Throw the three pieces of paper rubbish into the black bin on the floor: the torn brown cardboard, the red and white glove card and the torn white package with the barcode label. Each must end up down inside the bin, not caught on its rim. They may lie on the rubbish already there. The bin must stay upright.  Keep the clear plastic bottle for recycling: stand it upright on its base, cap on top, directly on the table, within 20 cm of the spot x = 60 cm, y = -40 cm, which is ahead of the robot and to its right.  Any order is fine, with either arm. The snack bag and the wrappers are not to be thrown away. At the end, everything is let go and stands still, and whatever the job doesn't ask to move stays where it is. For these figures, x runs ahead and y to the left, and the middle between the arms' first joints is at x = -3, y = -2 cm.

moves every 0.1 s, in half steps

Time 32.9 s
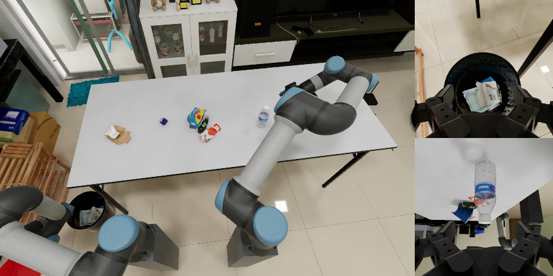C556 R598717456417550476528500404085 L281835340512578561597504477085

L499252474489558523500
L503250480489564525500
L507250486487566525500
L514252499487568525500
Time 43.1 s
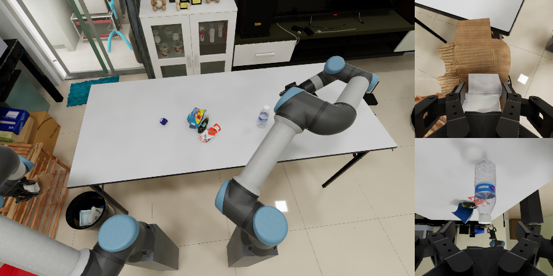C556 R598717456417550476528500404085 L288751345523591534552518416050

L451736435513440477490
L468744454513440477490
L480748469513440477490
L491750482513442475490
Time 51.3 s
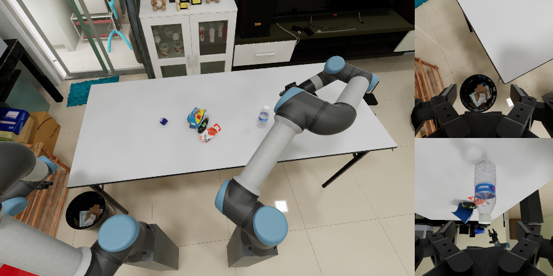C556 R598717456417550476528500404085 L309736353507590543593510465077

L711460603484512509500
L715478603485512511500
L719490603485512511500
L721498601485514511500
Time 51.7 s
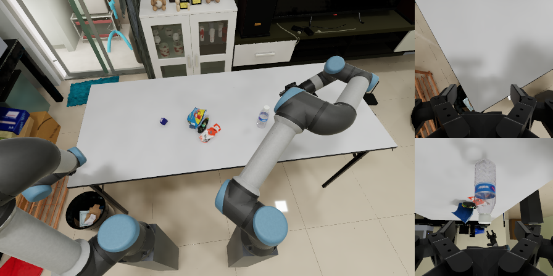C556 R598717456417550476528500404085 L334732366505593537591511459077

L721500597485514511500
L721502595485514511500
L724502593485514511500
L724502591485514511500
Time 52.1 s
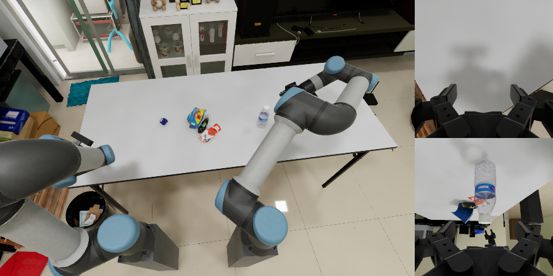C556 R598717456417550476528500404085 L361732378503595531588512453077

L726502588486514509500
L726502586486514509500
L728504584485512511500
L728504582483512511500
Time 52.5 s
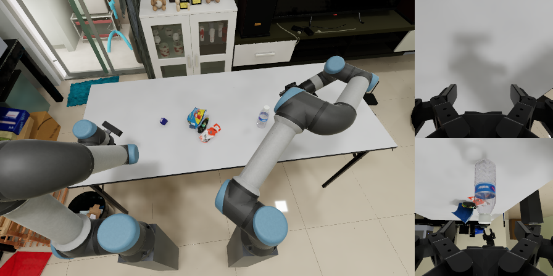C556 R598717456417550476528500404085 L388732389501597525584513448077

L728504580485512511500
L730502580485514511500
L730502578485514511500
L730502578485514511500
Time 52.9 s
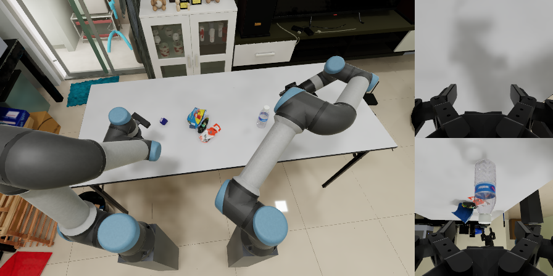C556 R598717456417550476528500404085 L415732400498598519581513442077

L732504576485514511500
L733504574485512511500
L733504574486512509500
L733504572488510509500
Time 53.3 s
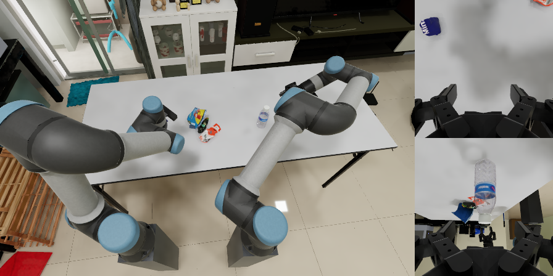C556 R598717456417550476528500404085 L443732409495599514577513437077

L733506572490510507500
L735506570490508507500
L727516568492506506500
L721526565494506506500
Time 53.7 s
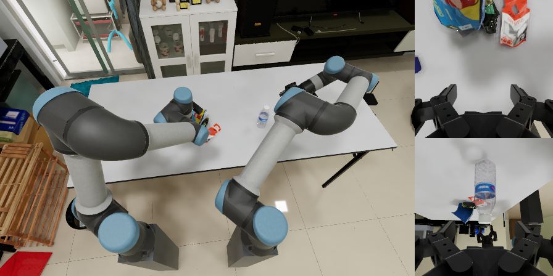C556 R598717456417550476528500404085 L471732418493599510574512434077

L680552551496504504500
L640574539
L591580525
L555578515
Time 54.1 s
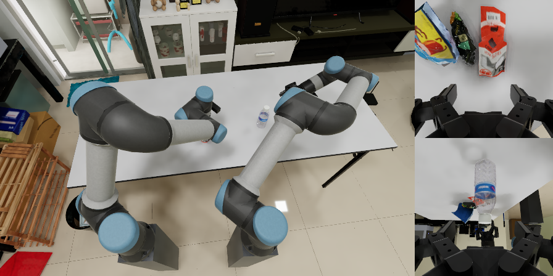C556 R598717456417550476528500404085 L489737423492599509573512433077

L530564510
L514550505
L506534502
L502522502
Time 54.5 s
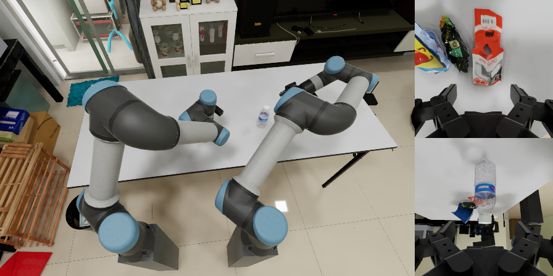C556 R598717456417550476528500404085 L493744424492599509573512433077

L500516500
L498512500
L498510500
L498508500
L498508500
L498508500
L498506500
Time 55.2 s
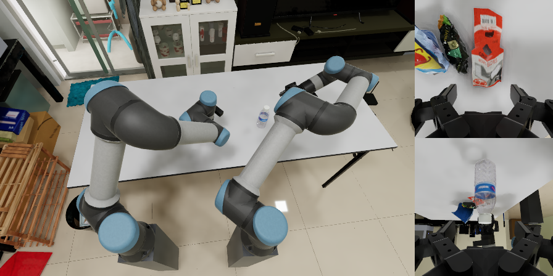C556 R598717456417550476528500404085 L493745424492599509573512433077

L498506500
L498504500
hold
hold
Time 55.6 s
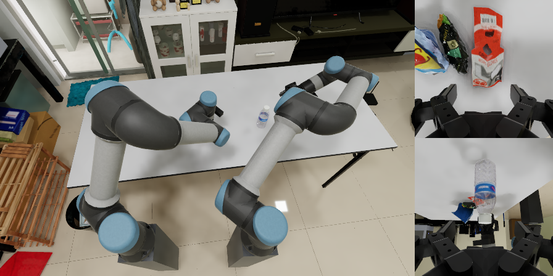C556 R598717456417550476528500404085 L493746424492599509573512433077

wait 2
L500514500
L500530500
L500556500498502500500
L500578498
L498582498
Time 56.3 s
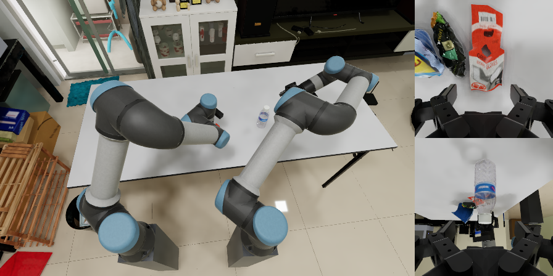C556 R598717456417550476528500404085 L493751424492599509573512432077

L498580498
L498564498
L498548498
L498530498
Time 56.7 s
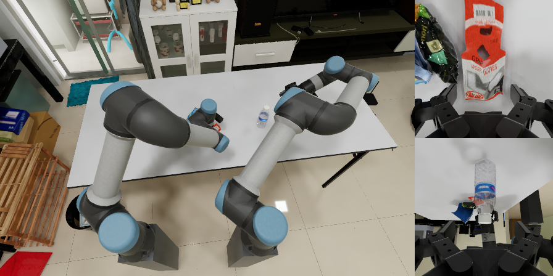C556 R598717456417550476528500404085 L493759424492599508572512432077

L498518498
L496510498500500502460
L496506498500500502460
L498502498500500500460
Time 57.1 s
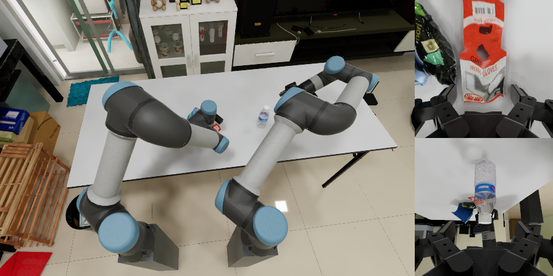C556 R598717456417550476528500404085 L493761424491599508572512432072

hold
L500494498500500500460
L500490498500500500460
L500490498500500500460
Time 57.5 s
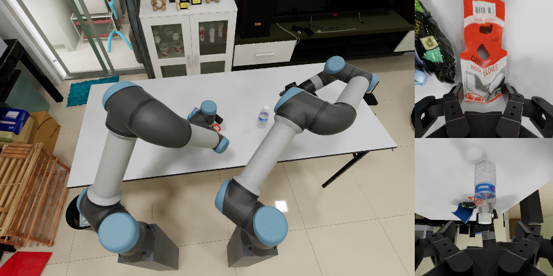C556 R598717456417550476528500404085 L493761424491599508572512432055

L500490498500500500460
L500492498
L500492498
L500492498
L500492500
L502492500
L502492500
L502494500
L502494500
L502494500
L502494500
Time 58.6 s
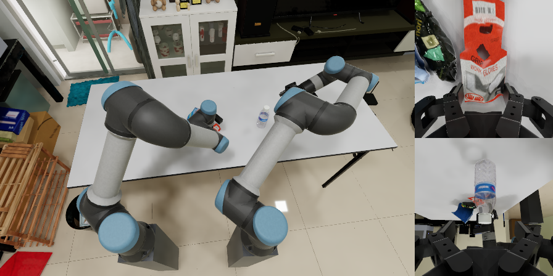C556 R598717456417550476528500404085 L492760424491599508572512432054

hold
hold
hold
hold
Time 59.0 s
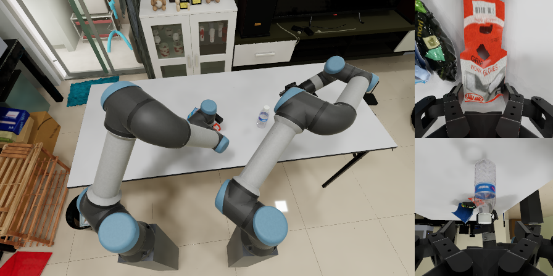C556 R598717456417550476528500404085 L493759424491599508572512432054

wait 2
L498488500
L498474500
L498432500
L498394500
L488348497
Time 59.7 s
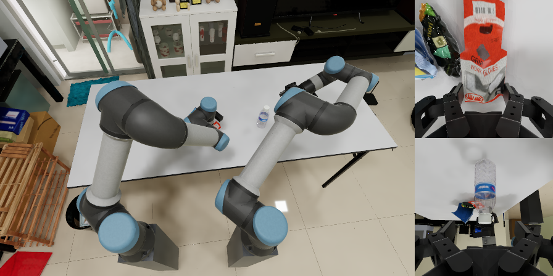C556 R598717456417550476528500404085 L492755424491599508572512432054

L478310495502498498490
L447292485
L419286478504496496490
L376310464506494496490
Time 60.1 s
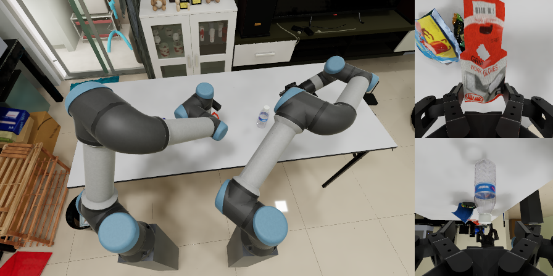C556 R598717456417550476528500404085 L488729422492599509573512433054

L340336452506492496490
L309382440506492496490
L287418433508490494490
L273452428508490494490
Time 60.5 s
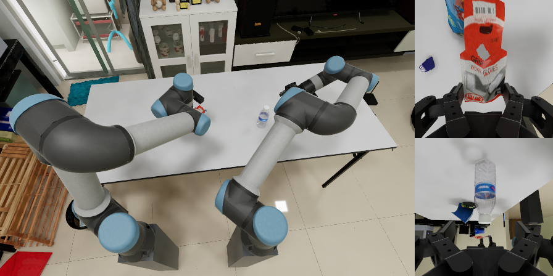C556 R598717456417550476528500404085 L467713416494599512575513436054

L267476426508490492490
L264490424510488493490
L264496422510488493490
L264500418510488493490
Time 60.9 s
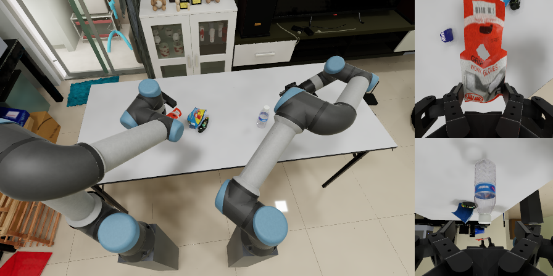C556 R598717456417550476528500404085 L439710408496599515579513440054

L264500416510488493490
L264502414510488493490
L264502412510488493490
L266502410512488493490
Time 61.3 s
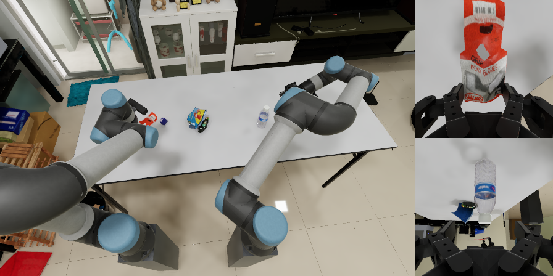C556 R598717456417550476528500404085 L414710399498598519582513444054

L266502408512488493490
L268500406512488493490
L269500404512488493490
L271500400510488491490
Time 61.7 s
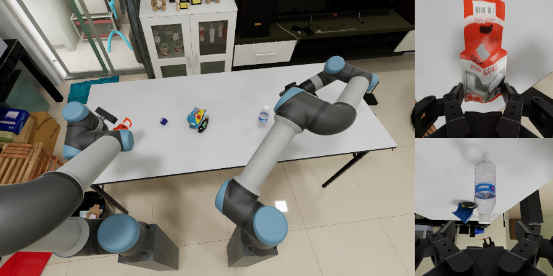C556 R598717456417550476528500404085 L382710387500597524585513449054

L271500398510488491490
L271502394510488491490
L271502394512486493490
L273502390512486493490
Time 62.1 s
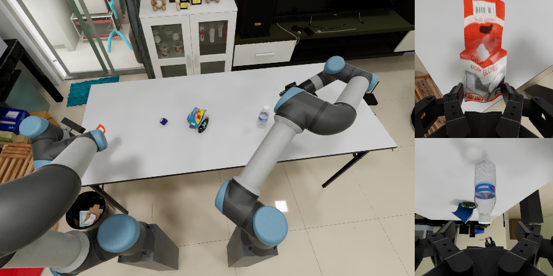C556 R598717456417550476528500404085 L355710375503596528588511454054

L273500388512486493490
L275504386512488493490
L276510384510488493490
L280530385510488493490
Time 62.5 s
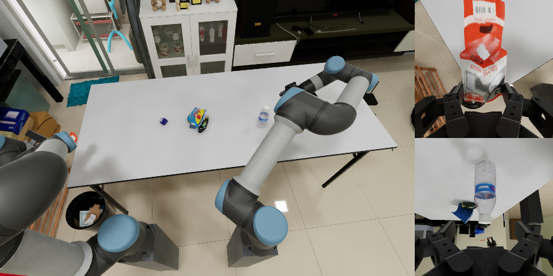C556 R598717456417550476528500404085 L332710364504594533590511459054

L282550385510488493490
L295584389510488493490
L307614394512488491490
L328650407512488491490
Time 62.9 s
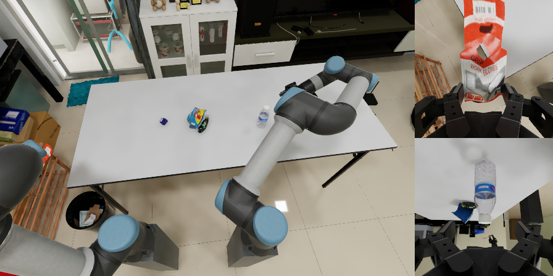C556 R598717456417550476528500404085 L304719349505593538593509464054

L348676416512488491490
L375702432512486493490
L397720443510486493490
L422732456510486493490
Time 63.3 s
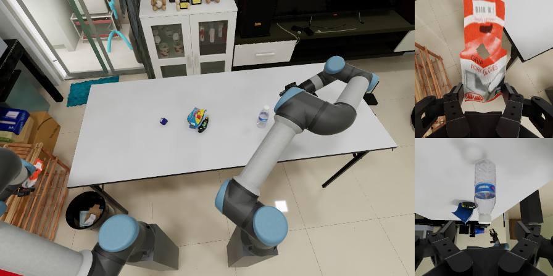C556 R598717456417550476528500404085 L288741341506590542595508470054

L440742465510488493490
L457748474510488493490
L471752481512488493490
L483754487512488493490
